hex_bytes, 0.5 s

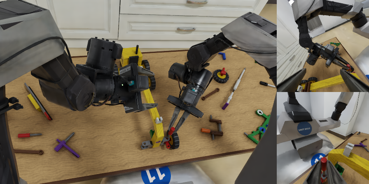R 173 586 292, -43 49 -76, -87 -1 49, 12. L 87 459 335, 79 48 38, 17 42 -89, 76. Camera 992, 10 81 57, 99 -12 0

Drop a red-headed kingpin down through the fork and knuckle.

7647FF84F7FD802808FFF8008008008008008002FE
